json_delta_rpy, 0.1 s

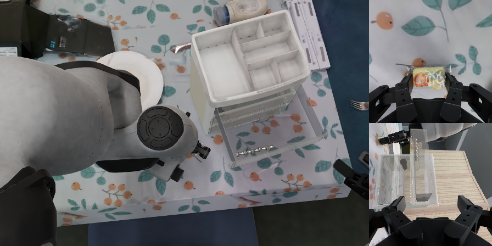R 267 -393 167, 67 73 14, -10 -10 99, 85. L 362 -74 24, 22 -14 -97, 54 84 0, 50. Camera 109 -60 858, 34 -1 -94, -4 -100 0

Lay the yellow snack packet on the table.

{}
